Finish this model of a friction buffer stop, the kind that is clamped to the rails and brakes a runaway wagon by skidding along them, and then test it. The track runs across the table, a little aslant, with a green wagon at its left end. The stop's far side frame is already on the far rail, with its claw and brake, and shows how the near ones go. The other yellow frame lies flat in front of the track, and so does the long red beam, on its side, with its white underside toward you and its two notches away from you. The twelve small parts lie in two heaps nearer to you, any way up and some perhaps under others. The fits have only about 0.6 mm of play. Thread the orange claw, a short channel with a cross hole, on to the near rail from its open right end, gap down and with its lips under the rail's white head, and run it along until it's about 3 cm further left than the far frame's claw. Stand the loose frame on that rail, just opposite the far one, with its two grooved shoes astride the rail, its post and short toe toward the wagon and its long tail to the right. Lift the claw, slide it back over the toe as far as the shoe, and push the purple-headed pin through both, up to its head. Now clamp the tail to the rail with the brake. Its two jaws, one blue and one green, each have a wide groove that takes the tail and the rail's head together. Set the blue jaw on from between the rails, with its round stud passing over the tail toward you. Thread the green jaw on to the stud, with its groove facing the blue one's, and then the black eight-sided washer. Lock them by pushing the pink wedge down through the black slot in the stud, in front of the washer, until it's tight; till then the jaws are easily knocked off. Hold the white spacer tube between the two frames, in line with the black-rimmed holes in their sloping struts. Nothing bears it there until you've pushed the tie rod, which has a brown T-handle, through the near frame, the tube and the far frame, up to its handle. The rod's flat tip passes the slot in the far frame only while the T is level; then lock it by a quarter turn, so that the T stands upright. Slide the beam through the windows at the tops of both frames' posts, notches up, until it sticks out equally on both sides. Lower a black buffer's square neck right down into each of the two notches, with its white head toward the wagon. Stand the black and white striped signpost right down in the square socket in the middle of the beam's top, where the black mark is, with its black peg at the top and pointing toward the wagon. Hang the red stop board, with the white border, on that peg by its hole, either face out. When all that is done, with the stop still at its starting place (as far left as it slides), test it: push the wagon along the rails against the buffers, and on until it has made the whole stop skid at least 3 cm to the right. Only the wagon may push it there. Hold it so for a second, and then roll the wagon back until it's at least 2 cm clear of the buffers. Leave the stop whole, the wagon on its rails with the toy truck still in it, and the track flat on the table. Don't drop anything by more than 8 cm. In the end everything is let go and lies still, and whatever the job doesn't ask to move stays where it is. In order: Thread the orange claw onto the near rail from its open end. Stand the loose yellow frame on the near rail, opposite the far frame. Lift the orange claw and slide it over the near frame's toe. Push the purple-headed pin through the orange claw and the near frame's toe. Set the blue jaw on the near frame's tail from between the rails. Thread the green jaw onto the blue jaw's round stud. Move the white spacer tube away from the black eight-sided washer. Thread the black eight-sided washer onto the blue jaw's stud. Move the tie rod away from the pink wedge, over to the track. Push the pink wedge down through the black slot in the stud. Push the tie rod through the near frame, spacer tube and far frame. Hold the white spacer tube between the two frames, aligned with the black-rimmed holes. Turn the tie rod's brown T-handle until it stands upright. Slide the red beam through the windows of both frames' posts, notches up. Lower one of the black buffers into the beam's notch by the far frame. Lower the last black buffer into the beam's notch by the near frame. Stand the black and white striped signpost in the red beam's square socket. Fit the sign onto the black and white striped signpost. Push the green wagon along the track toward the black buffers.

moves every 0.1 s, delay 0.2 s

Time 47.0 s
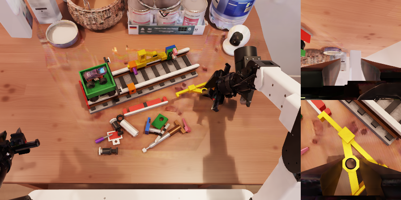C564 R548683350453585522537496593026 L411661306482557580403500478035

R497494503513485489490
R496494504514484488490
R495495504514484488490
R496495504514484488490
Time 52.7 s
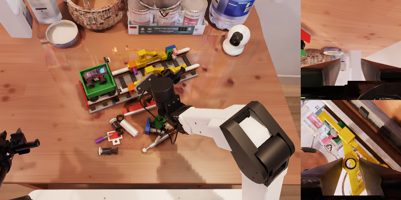C564 R516676368498535593435571472026 L411661306482557580403500478035

hold
hold
hold
hold
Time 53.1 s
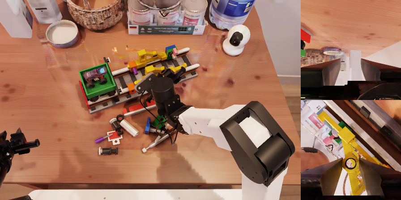C564 R516676368499535594435571473026 L411661306482557580403500478035

R501504500500501499490
R502507499
R502506499
R500505500
R499505500
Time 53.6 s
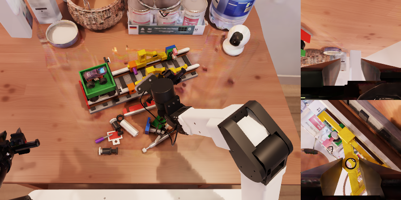C564 R516677368500535594435571473026 L411661306482557580403500478035

R500506500
R500506500
R500505499
R500504499
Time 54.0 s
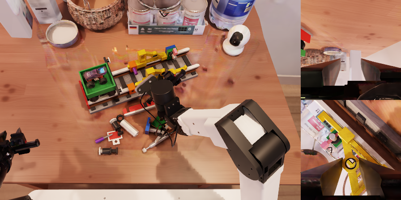C564 R516679368500534594435571474026 L411661306482557580403500478035

R500503499
R500503499
R500503499
R500503499
R500503499
R500502499
R500502499
R500502499
R500502499
R500502499
hold
R500502499499500499514
R500502500499500499509
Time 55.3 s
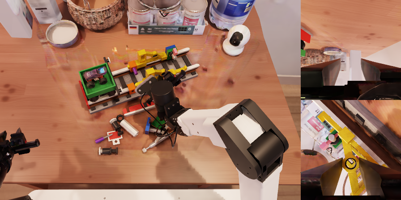C564 R516679368500534594435571474026 L411661306482557580403500478035

R500501500500500500505
R499502500
hold
hold
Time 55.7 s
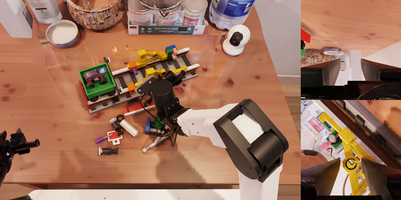C564 R517679368501534594435571475034 L411661306482557580403500478035

hold
hold
R499498493
R499494486
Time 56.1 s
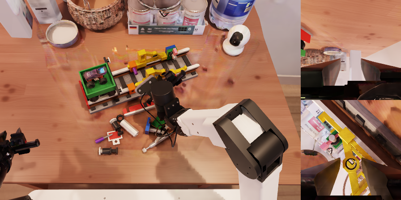C564 R517679368501534594435571475034 L411661306482557580403500478035

R499491481
R501487481
R497484478500500507500
R494482475499501513500
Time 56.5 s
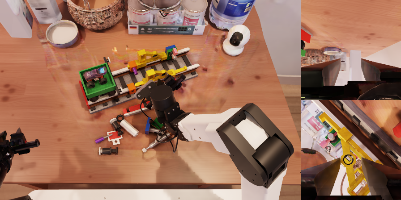C564 R516679362499535593436572472034 L411661306482557580403500478035

R487486477497500519500
R483493479495500521500
R481499482493500522500
R480501483493500522500
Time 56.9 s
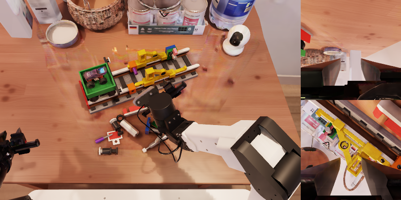C564 R512675353492538592426560469034 L411661306482557580403500478035

R480502485492501522500
R479503487492501521500
R478503490491501521500
R478503494491501520500
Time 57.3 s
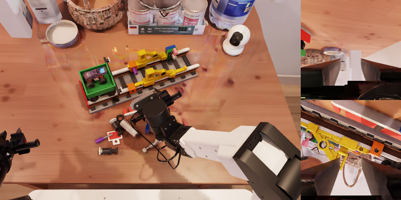C564 R504678346480544588414536463034 L411661306482557580403500478035

R486501497494502514500
R489501503496502511500
R490501507496502510500
R491501508496502509500
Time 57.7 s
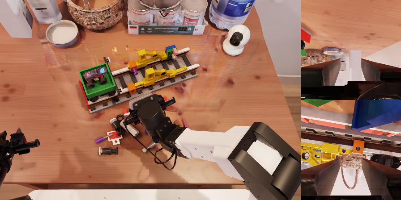C564 R497681343471548583409514460034 L411661306482557580403500478035

R493499508497503508500
R495498506499502506500
R497498507500502504500
R497497509501502503500
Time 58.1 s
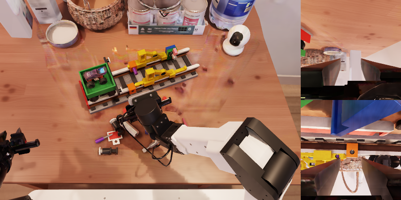C564 R494684345467551580408503461034 L411661306482557580403500478035

R497496510502502502500
R497496510502501502500
R499495508502501502500
R500494506502502502500
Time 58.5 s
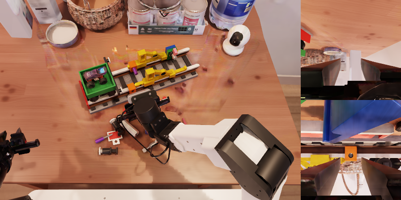C564 R493685346467551579408501461034 L411661306482557580403500478035

R500493505503502501500
R500493505503502501500
R500492505503502501500
R500492504502502501500
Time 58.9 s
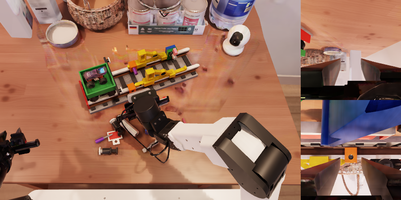C564 R492686347466551579408500461034 L411661306482557580403500478035

R500494503
R500497501
R501498501
hold
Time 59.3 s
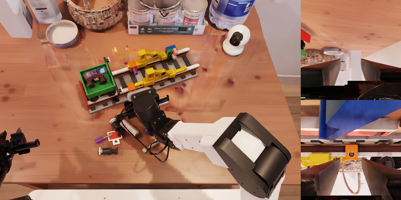C564 R492685348467550580407500462034 L411661306482557580403500478035

hold
hold
hold
R498503505
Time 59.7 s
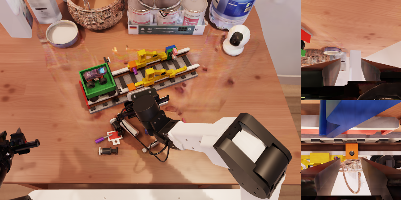C564 R492684348467550580407500462034 L411661306482557580403500478035

R496507510
R496509510
R496508508
R496505507
R496505506
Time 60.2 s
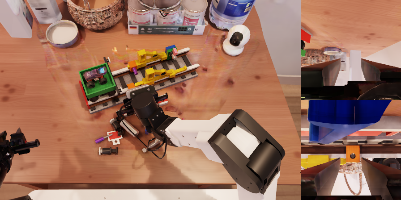C564 R491686351468549581407500463034 L411661306482557580403500478035

R497505503500499500495
R498503501500499500495
R499502500500499500494
R499502500500499500494
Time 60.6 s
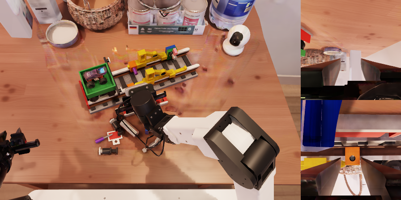C564 R490687353468549581407500463031 L411661306482557580403500478035

R500502500500499499494
R500503500500499499494
R501503500500500499494
R501502500500500499495
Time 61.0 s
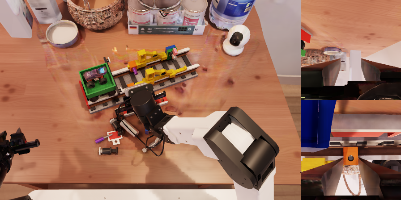C564 R490687353467549581407500462024 L411661306482557580403500478035

R501502500500500500495
R501502500500500500507
hold
R501498500
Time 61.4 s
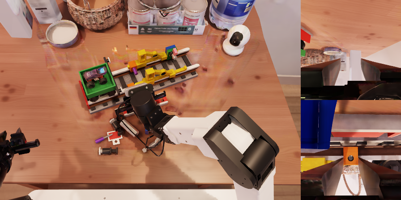C564 R490687353467549581407500462023 L411661306482557580403500478035

R500494500
R500492499
R500490499
R500491500
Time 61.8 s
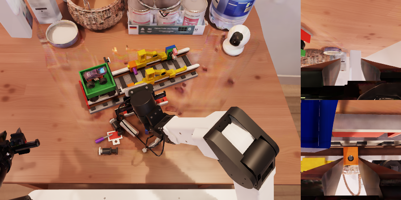C564 R490687353467549581407500462023 L411661306482557580403500478035

R499493499
R499495499
R499495499
R499494499
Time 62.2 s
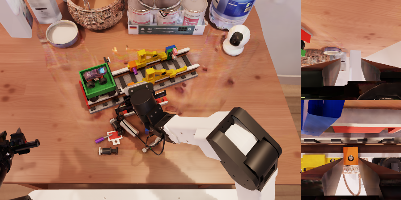C564 R490685353467550580407500462023 L411661306482557580403500478035

R499495499
R499496499
R499498499
R499499499
hold
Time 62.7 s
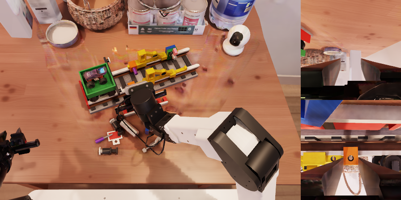C564 R490684353468549581407500463023 L411661306482557580403500478035

hold
R502499501
R504499502
R507500503
R509499505
R512499506
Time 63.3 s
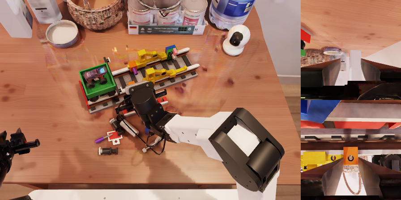C564 R491684353466549580408499462023 L411661306482557580403500478035

R512500506
R510499505
R509499504
R506499503500500499514
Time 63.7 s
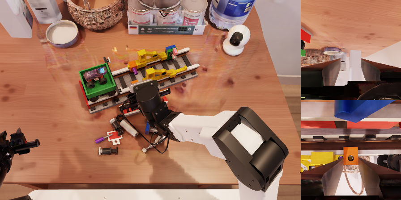C564 R494684355467550580407500462023 L411661306482557580403500478035

R505499503501500499507
R503500502
R502501501
R502501501
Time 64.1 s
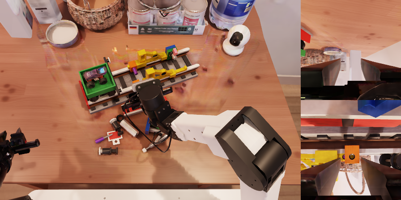C564 R495684355467549580408500462032 L411661306482557580403500478035

R502501501
hold
R500502499500507500500
R498503497499515500500
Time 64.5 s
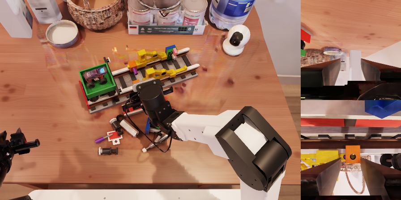C564 R496684355467549581408500462031 L411661306482557580403500478035

R499503496499520500500
R502504496499521501500
R507504500499515501500
R508504501499509500500
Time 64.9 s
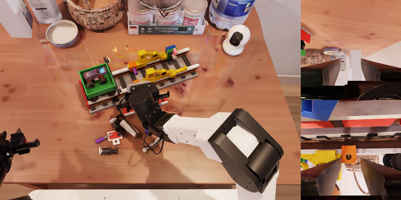C564 R494684354481549585403500477031 L411661306482557580403500478035

R509502503499505500500
R509502504500503500500
R508502504
R507501503
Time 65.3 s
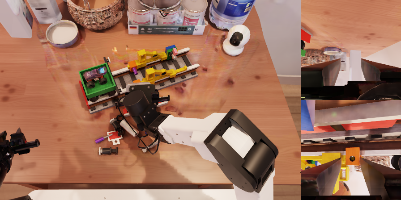C564 R496685355489549586401500487031 L411661306482557580403500478035

R506500502
R504500502
R503499501
R503499501
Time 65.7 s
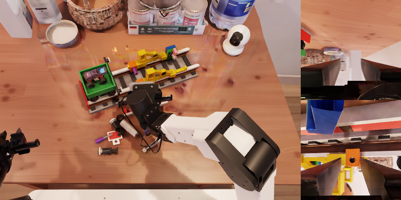C564 R499685355490549586401500488031 L411661306482557580403500478035

R503499501
R502499501
R503499501
R502500501
R502500501
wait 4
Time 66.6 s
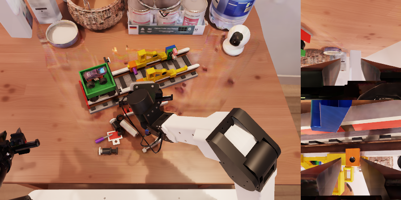C564 R499685356490549587401500488031 L411661306482557580403500478035

hold
R498498495 L503498500499504500500
R495496490500499500500 L506496499498508500500
R496493483 L514501499498515500500
R498492479 L519508500497520500500
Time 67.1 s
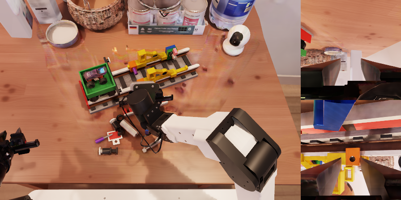C564 R499684355491549587401500489031 L411660306484558580402500480035

R507487476498500501500 L522512500497523501500
R514483474498501501500 L524515499498523501500
R511488481 L518511499499516500500
R515493483497502500500 L515509499499513500491
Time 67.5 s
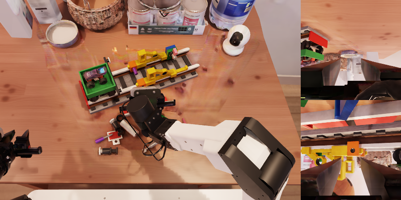C564 R501679348491549587401501489031 L417662306502560580400500503035

R524495482496503500500 L515510500499513500492
R530492480497503500500 L518512500499515500500
R519496487497502500500 L513508500500511500500
R519497487497502500500 L513508500501511499500
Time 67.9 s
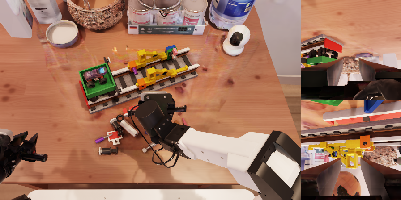C564 R509675341495550586400501493031 L423666305515561578402500519027

R526497483497502500500 L516510500501513499500
R531494481497503501500 L519512499501515499500
R519497488 L514508500501511500500
R520498488498501501500 L514508500501511499500
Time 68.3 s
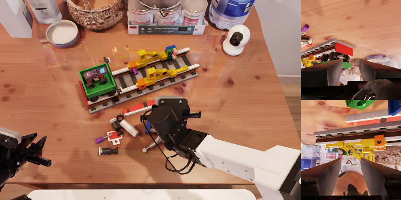C564 R520672335499552585400502497031 L427670305527561575406501533027

R526498484498502501500 L516510500501513499500
R530496482497502501500 L519512499501515499500
R518499488 L514508500502511499500
R519499487497500501500 L514508500502511499500
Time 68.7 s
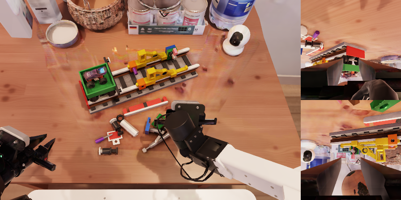C564 R530670330502553585400502502031 L433674305538560570412501547027

R525498484497501501500 L517510500502513498500
R530497482 L520512499502515498500
R518500488 L514507500502510498500
R518500488497500500500 L514507500503510498500
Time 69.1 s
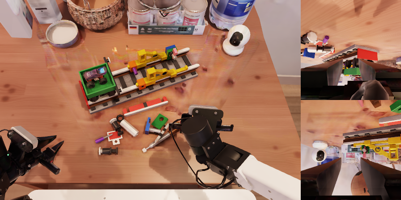C564 R541668325505554584400501506031 L438678305548559565419501559027

R524498485 L517510500503512498500
R531497482498501500500 L520512500503515498500
R518500487 L514507500503511498500
R518500488497500500500 L514507501503510498500
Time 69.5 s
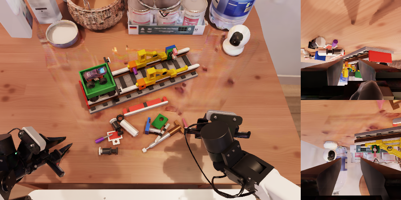C564 R551666320508555583400501509031 L443682305558557559428502569027

R524499485 L518510501503512497500
R530497483498500501500 L520512501504514496500
R517501487 L514506501504510497500
R517500488497499501500 L514505502504509498500
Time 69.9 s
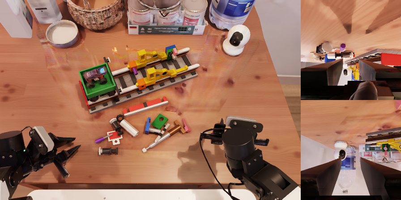C564 R562664316511555583401501513031 L449686305567554551438502579027

R524498486498500501500 L516508502503511497500
R526497485 L517509502503511497500
R514500488498498500500 L512505502503508497500
R509500491498497501500 L509502502503504498500
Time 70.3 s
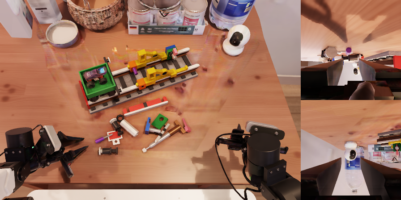C564 R572663311515556582402501518031 L454690306574551544448501586027

R511499492499498501500 L508502501
R509497493500498501500 L507503500
R505497494 L505504500
R503497496501498502500 L504504500
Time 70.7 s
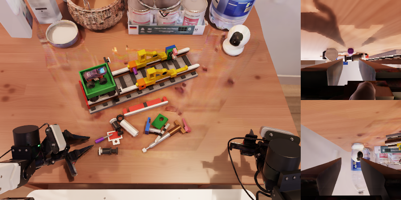C564 R579663307517558580402501520031 L457691308577548542453499588027

R500497498501497502500 L503504499
R500496498501497501500 L502503498
R500496498501497501500 L501502497
R501496498 L500502497
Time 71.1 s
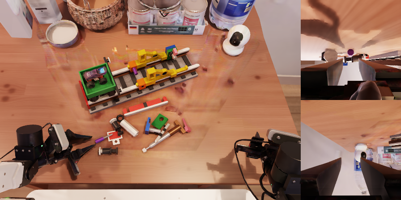C564 R583663305518558579402501521031 L459692308577548542453498588027

R501496498501498502500 L500502497
R499496499502497502500 L500503497
R496496500502497501500 L501502497
R494497501501497501500 L501501498
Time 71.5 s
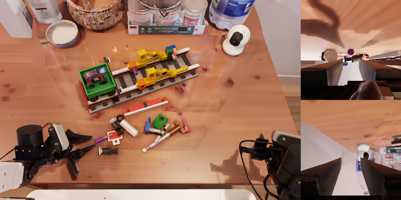C564 R585662304519558579403501522031 L459692308577548542453499588027

R495498500501497501500
R496497500
R495497501501498501500
R496498501
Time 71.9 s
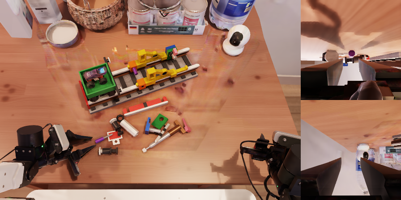C564 R585662304518558579402501521031 L459692308577548541453500588027

R498498500
R500499500
hold
hold
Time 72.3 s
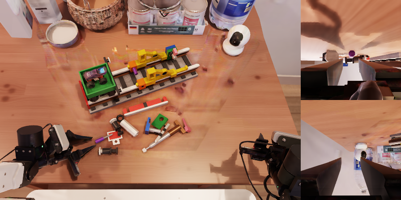C564 R584661304517558580402501520031 L459692308577548541453500588027

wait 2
L504502503
L509505506
L508505508
L506503509
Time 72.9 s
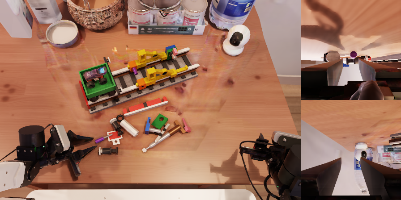C564 R584661304517558580402501520031 L460693308578548540454501589027

L506503509
L506503508
L503501507502499501473
L500499505502499501473
